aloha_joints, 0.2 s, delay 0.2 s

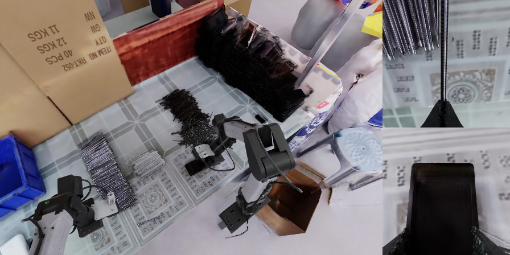R joints -17 96 48 -51 -40 -104, 244 -236 29, 7 64 -76, 99 -12 -1, 51. L joints -14 93 67 -65 0 81, 270 206 80, -1 1 -100, -99 11 1, 3. Camera 9 -16 861, 42 -30 -86, -57 -82 0
[-0.251, 1.624, 1.175, -1.128, -0.001, 1.414, 0.03, -0.294, 1.672, 0.831, -0.892, -0.693, -1.816, 0.54]

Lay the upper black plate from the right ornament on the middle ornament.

[-0.251, 1.624, 1.175, -1.128, -0.001, 1.414, 0.00, -0.076, 1.484, 0.855, -0.916, -0.707, -1.535, 0.43]
